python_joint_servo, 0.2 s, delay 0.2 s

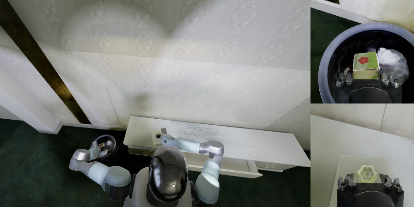R joints 5 63 -66 100 109 -17 61, 520 18 336, 54 18 -82, 31 -95 0, 70. L joints 15 -27 80 -52 -120 1 1, 385 654 110, 43 18 -88, 39 -92 -1, 57. Camera -76 48 1556, 63 4 -77, 10 -99 3
right.servo_j([0.089, 1.091, -1.147, 1.740, 1.894, -0.293, 1.062])
right.gripper.move(0.070)
left.servo_j([0.253, -0.466, 1.389, -0.913, -2.090, 0.012, 0.016])
left.gripper.move(0.057)

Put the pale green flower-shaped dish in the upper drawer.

left.servo_j([0.273, -0.503, 1.387, -0.855, -2.103, 0.011, 0.037])
left.gripper.move(0.052)
